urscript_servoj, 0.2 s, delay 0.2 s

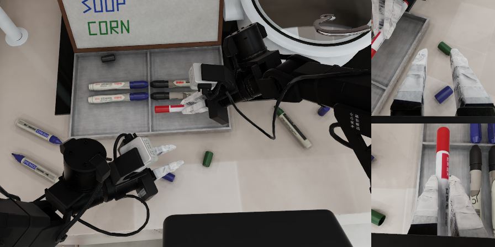R joints 32 129 -92 14 43 -47, 364 30 71, -5 82 -57, 100 4 -3, 13. L joints -39 97 -17 -59 -21 17, 247 58 115, 41 -82 -40, -90 -42 -6, 27. Camera 99 39 684, 35 -1 -94, -3 -100 0
servoj([0.5560, 2.2574, -1.6061, 0.2480, 0.7484, -0.8260]) # right
rq_move(221) # right
servoj([-0.6881, 1.6931, -0.2981, -1.0271, -0.3659, 0.2999]) # left
rq_move(188) # left

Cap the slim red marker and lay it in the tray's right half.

servoj([0.5420, 2.3537, -1.6477, 0.1809, 0.7425, -0.8467]) # right
rq_move(255) # right
servoj([-0.8278, 1.7398, -0.3258, -1.0223, -0.1082, 0.1230]) # left
rq_move(186) # left
